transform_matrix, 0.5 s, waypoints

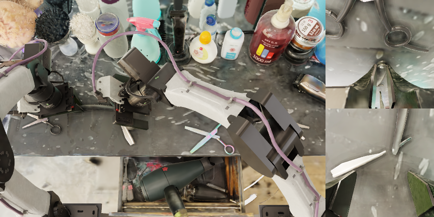R 286 137 25, -10 64 -76, 100 8 -6, 86. L 305 291 13, -1 -7 -100, 98 19 -2, 16. Camera 6 4 848, 33 4 -94, 1 -100 -4
right matrix: -0.018 0.995 -0.097 0.286 0.765 0.076 0.639 0.137 0.644 -0.063 -0.763 0.025; gripper: 0.086
left matrix: -0.191 0.981 -0.007 0.305 0.979 0.191 -0.066 0.291 -0.063 -0.019 -0.998 0.013; gripper: 0.016

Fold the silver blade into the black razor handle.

right matrix: -0.067 0.996 -0.055 0.295 0.717 0.086 0.692 0.142 0.694 0.007 -0.720 0.050; gripper: 0.087
left matrix: -0.183 0.983 -0.016 0.301 0.981 0.181 -0.064 0.300 -0.060 -0.028 -0.998 0.020; gripper: 0.000
